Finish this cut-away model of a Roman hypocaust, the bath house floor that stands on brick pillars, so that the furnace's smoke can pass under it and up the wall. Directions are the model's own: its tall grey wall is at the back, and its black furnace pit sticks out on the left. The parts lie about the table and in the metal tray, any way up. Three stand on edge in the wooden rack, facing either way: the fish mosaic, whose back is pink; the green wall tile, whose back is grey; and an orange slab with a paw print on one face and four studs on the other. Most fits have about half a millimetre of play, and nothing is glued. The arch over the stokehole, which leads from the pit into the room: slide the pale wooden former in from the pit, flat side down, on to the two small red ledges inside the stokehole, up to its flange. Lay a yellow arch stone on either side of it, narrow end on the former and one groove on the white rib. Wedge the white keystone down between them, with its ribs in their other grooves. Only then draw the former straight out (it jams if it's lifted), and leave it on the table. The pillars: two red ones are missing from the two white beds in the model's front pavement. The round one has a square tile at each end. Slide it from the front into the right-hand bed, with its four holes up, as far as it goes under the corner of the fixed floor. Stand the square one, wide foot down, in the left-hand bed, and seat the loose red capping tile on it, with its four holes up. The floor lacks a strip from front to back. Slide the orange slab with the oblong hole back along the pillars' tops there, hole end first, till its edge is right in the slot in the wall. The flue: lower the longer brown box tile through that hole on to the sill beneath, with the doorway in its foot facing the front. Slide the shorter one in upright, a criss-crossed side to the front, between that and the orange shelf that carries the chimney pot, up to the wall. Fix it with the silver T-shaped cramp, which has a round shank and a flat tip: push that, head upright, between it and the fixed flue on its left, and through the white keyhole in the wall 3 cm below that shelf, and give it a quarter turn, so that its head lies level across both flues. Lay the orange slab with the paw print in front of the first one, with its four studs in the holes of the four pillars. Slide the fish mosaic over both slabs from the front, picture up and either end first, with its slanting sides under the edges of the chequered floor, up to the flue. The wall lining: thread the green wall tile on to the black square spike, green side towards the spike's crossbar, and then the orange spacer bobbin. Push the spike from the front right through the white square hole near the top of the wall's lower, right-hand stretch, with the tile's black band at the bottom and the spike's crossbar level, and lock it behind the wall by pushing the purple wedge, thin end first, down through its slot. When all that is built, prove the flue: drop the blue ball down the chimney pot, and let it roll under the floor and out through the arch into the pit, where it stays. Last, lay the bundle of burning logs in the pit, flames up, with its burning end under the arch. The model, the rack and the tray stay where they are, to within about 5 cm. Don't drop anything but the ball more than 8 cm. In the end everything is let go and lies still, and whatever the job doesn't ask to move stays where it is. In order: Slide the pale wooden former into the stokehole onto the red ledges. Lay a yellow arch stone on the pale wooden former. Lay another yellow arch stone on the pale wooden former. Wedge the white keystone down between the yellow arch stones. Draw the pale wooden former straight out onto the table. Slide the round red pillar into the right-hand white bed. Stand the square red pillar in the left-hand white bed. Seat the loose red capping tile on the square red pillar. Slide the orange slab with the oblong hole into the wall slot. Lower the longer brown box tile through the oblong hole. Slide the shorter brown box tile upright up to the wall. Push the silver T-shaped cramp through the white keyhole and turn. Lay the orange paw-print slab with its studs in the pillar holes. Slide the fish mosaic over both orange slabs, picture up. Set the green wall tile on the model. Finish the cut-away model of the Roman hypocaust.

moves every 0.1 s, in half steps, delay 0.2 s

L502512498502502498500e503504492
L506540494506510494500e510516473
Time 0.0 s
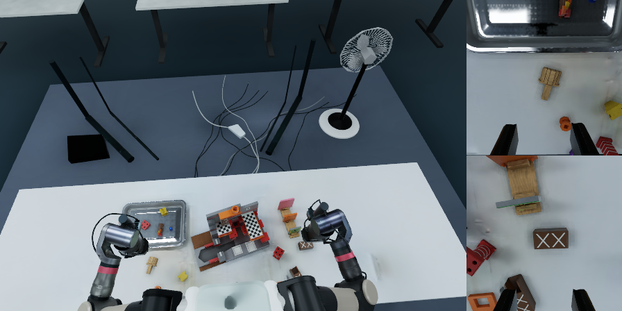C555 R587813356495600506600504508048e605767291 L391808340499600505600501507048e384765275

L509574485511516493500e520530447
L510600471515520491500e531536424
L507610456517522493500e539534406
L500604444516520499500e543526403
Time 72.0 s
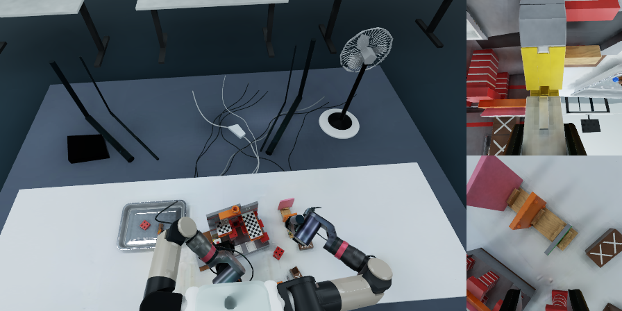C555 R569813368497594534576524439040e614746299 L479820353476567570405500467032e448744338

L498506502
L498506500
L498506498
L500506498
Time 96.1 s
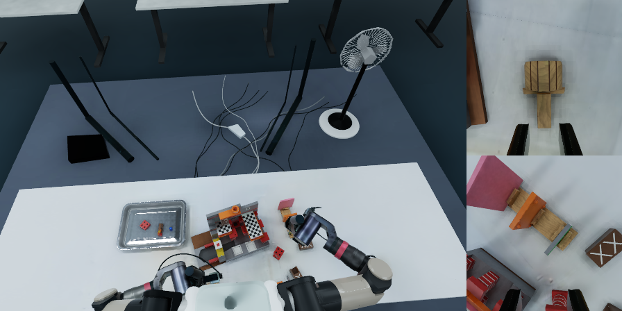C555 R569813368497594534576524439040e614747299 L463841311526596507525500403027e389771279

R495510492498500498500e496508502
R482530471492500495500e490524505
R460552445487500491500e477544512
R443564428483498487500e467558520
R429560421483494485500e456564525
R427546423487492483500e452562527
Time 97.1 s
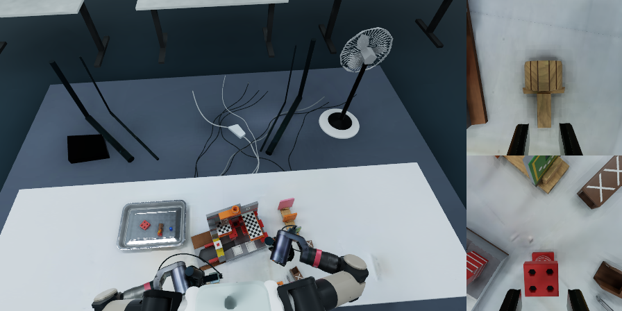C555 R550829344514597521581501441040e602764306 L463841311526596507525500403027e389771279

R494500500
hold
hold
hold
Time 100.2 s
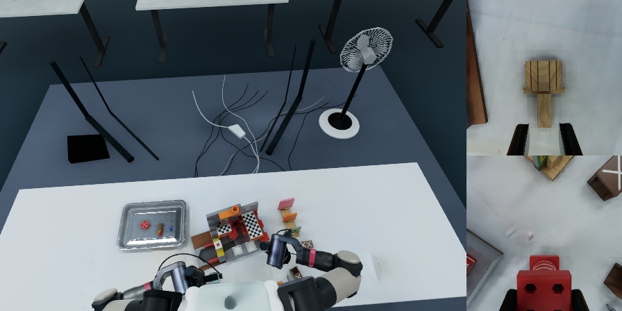C555 R550835345515597521581500442040e600763309 L463841311526596507525500403027e389771279

R500490504
R500496502
R502496502
R502496502
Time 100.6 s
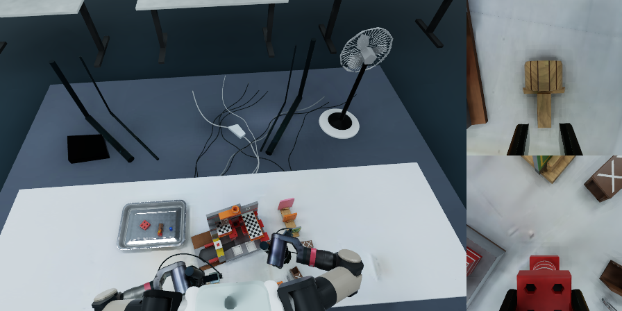C555 R550833345515597521581500442040e601762311 L463841311526596507525500403027e389771279

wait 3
R492500499500492502490e500498504
R468500496500472502490e495496516
R441500486500446502490e486492529
R424498475500426502490e481488539
R420498464500416500490e479484543
R429498459500416498490e479482545
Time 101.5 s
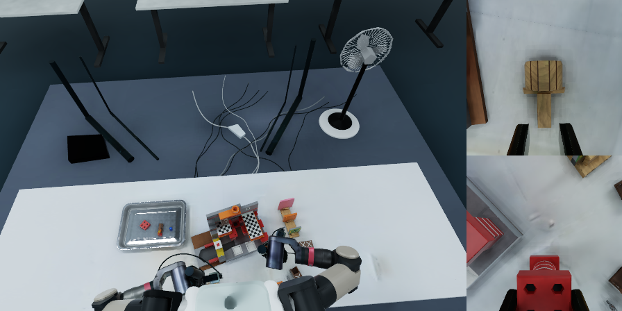C555 R540833342506597525596501473040e599760315 L463841311526596507525500403027e389771279

R443498456500422498490e479480539
R459498461500438498490e486482531
R478498474500462498490e491488519
R491500489500486500490e495494508
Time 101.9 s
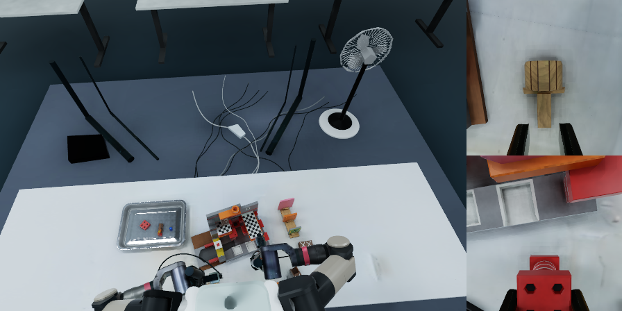C555 R528832334494597524596499527040e596757322 L463841311526596507525500403027e389771279

R496500496
hold
hold
hold
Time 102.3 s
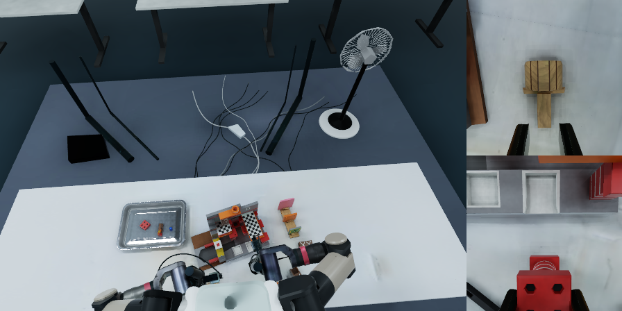C555 R527832333493597524594499533040e594756324 L463841311526596507525500403027e389771279

hold
R493504520e493496510
R480506557e478490527
R475502568e474488530
R483496541e485492517
R493498510
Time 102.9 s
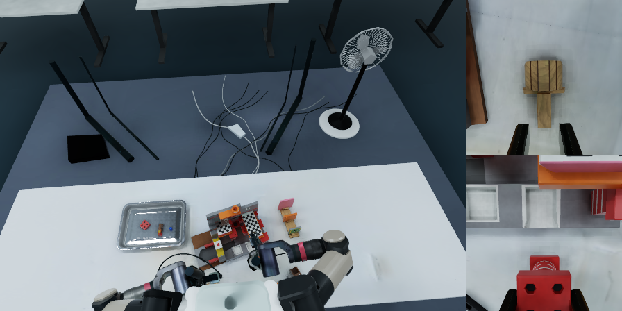C555 R524833341493597524594499533040e592755326 L463841311526596507525500403027e389771279

hold
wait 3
R498500504
R498500504
R498498506
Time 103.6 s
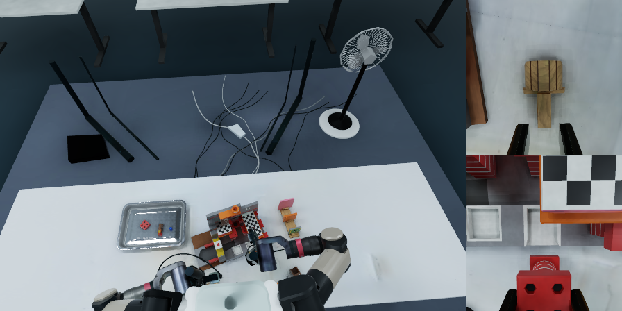C555 R524833342493597524594499533040e591754328 L463841311526596507525500403027e389771279

R498498506502500502490
R496498506
hold
R500500502
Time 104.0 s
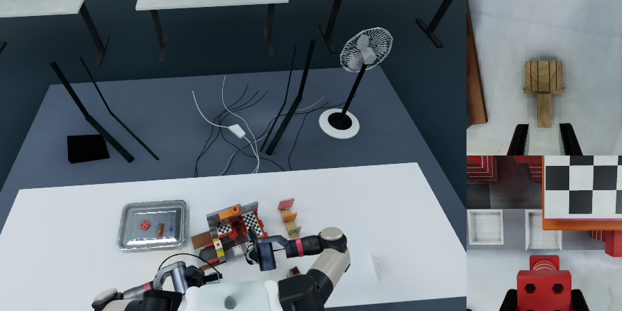C555 R523833343492597525594500534040e591754328 L463841311526596507525500403027e389771279

R498498504
R498498506
R498498506
R498498506
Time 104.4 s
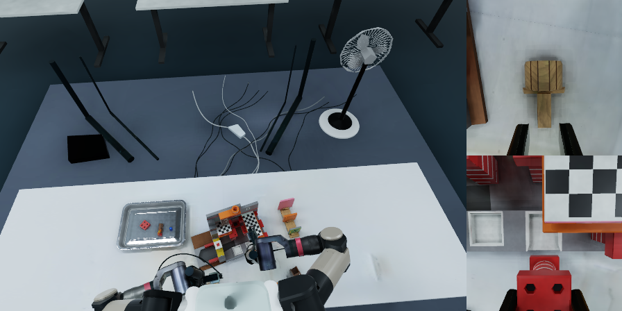C555 R523833344492597525594500533040e590754329 L463841311526596507525500403027e389771279

R496498506
R498498506
R498500504
R498500504
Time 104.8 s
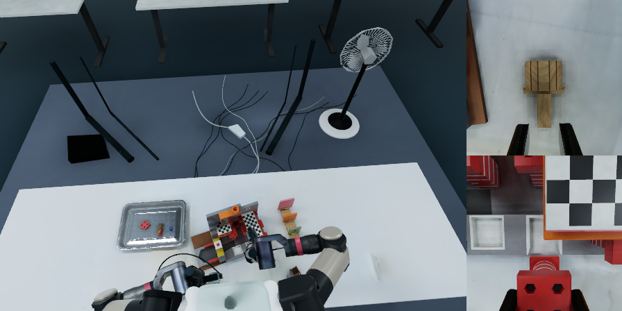C555 R522832345492597525594500533040e590754329 L463841311526596507525500403027e389771279

R498500506
R498498506
R498498506
R498500506
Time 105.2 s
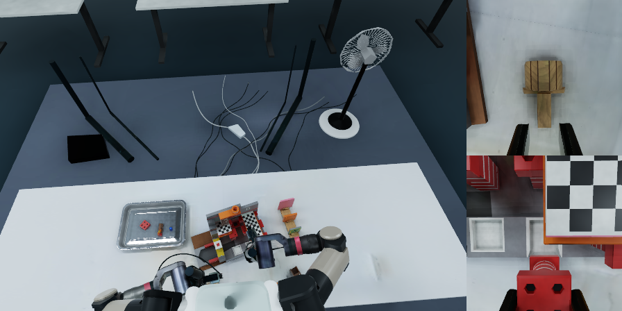C555 R522832345492597525594500533040e590754329 L463841311526596507525500403027e389771279

R498500506
R498500506
R498500506
R498500506
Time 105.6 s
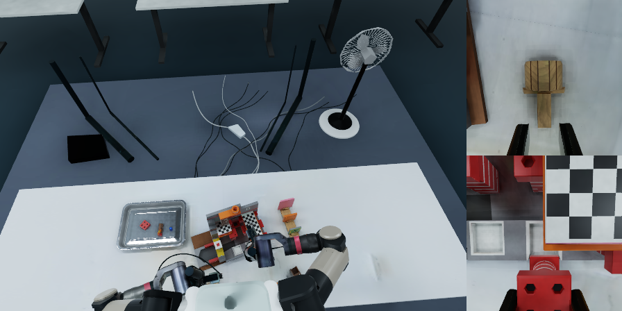C555 R522833346492597525594500533040e589754330 L463841311526596507525500403027e389771279

R498498506
R498498506
R498500506
R498500506
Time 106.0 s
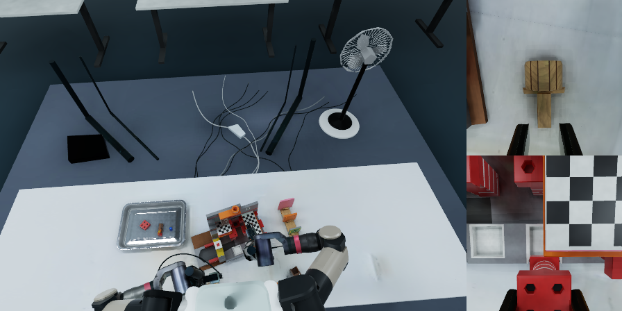C555 R521832347492597525594500533040e589754330 L463841311526596507525500403027e389771279

R498498506
R498498506
R498500506
R498500504
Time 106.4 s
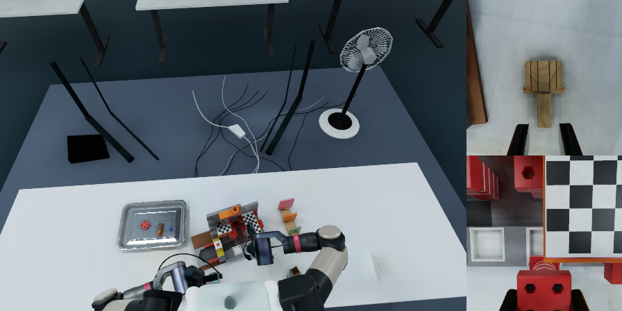C555 R521832348492597525594500533040e589754330 L463841311526596507525500403027e389771279

R498502504
R498502504
R500504502
R500504502
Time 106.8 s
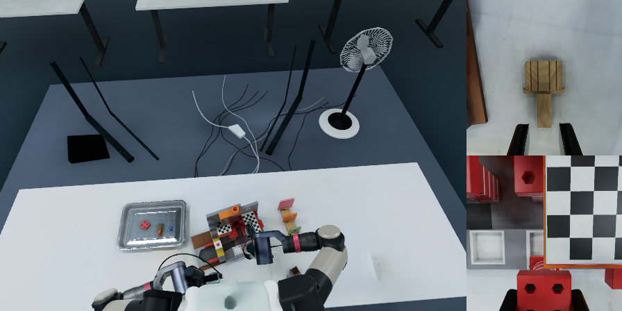C555 R521833349492597525594500533040e588754330 L463841311526596507525500403027e389771279

R500504502
R500506500
R500506500
R500500500
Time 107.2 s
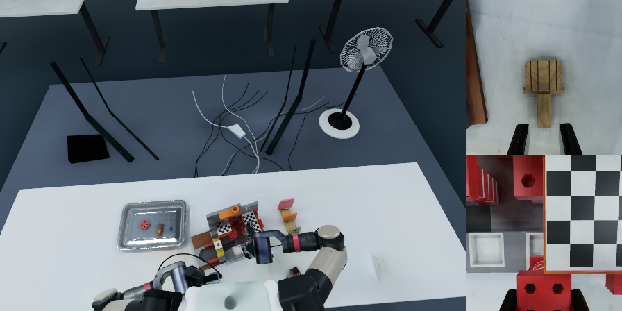C555 R520833350492596525594500533040e588754330 L463841311526596507525500403027e389771279

hold
R500498500
hold
R500498502
R500500504
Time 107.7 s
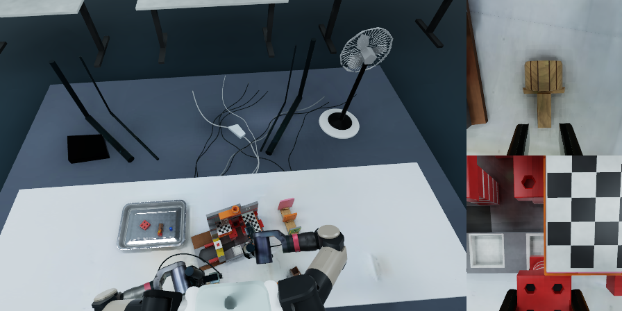C555 R520833350492597525594500533040e588754331 L463841311526596507525500403027e389771279

R498500506
R498500506
R498498506
R498498506
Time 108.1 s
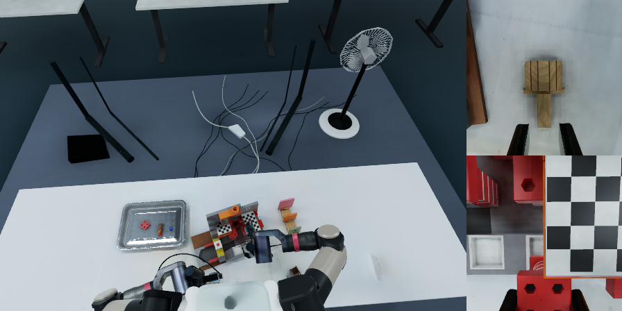C555 R520833350492597525594500533040e588754331 L463841311526596507525500403027e389771279

R498500506
R498500506
R498500506
R498500504
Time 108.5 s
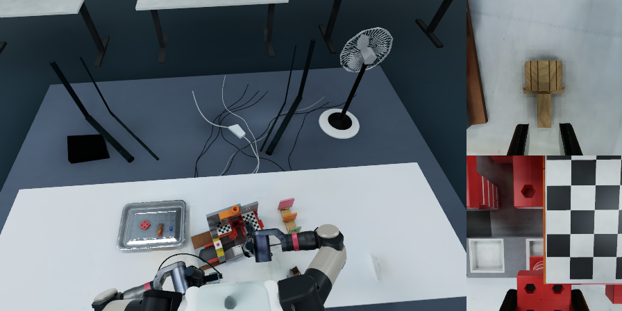C555 R520833351492597525594500533040e587754331 L463841311526596507525500403027e389771279

R500500504
R500500504
R498500506
R498500506
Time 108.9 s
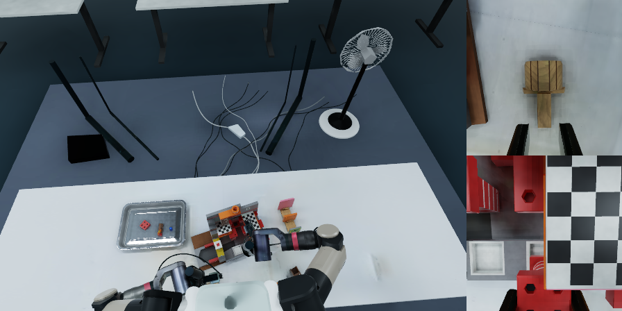C555 R520833352492597525594500533040e587754331 L463841311526596507525500403027e389771279

R498500506
R500500506
R500500506
R500500506
